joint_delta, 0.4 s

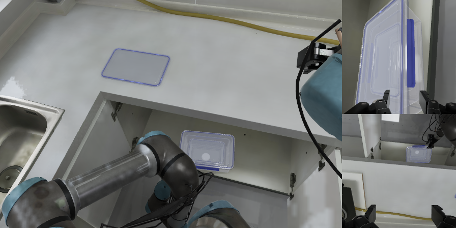R joints 44 -128 111 -95 -69 -41, 374 -280 418, 50 -1 -87, 2 100 0, 88. L joints 51 29 74 -238 -76 -118, 548 32 -532, 69 -25 -68, -70 -2 -71, 51. Camera -14 -72 813, 54 15 -83, 17 -98 -7

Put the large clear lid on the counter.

L511523449531490505508
